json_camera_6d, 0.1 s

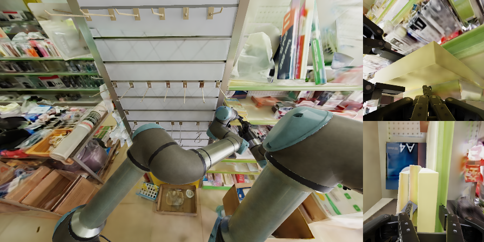R 418 17 845, -9 -66 75, 1 75 66, 46. L 401 -38 861, 60 1 80, -71 -47 53, 0. Camera 594, -1 -75 -67
{"right": {"position": [0.418, 0.017, 0.845], "rotation": [0.996, -0.066, 0.064, 0.007, 0.750, 0.661], "gripper": 0.046}, "left": {"position": [0.401, -0.038, 0.861], "rotation": [-0.379, 0.884, 0.274, -0.706, -0.468, 0.531], "gripper": 0.000}}

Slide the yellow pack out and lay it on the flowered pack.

{"right": {"position": [0.417, 0.014, 0.847], "rotation": [0.996, -0.069, 0.063, 0.010, 0.749, 0.662], "gripper": 0.046}, "left": {"position": [0.399, -0.042, 0.865], "rotation": [-0.377, 0.885, 0.272, -0.710, -0.465, 0.528], "gripper": 0.000}}
